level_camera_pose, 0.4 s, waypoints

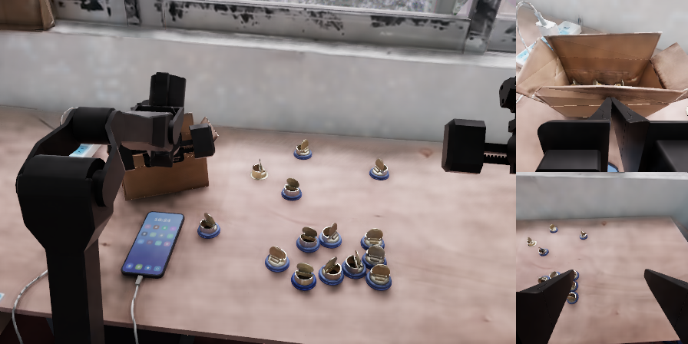R 323 344 497, 14 64 75, 98 -1 -17, 85. L -190 511 760, -22 64 74, 96 -1 29, 0. Camera 623, 0 59 81, 100 0 0
R581586374514564575598499483085 L452628440478564574596499529000

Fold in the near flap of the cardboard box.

L451630445478564573596499529000
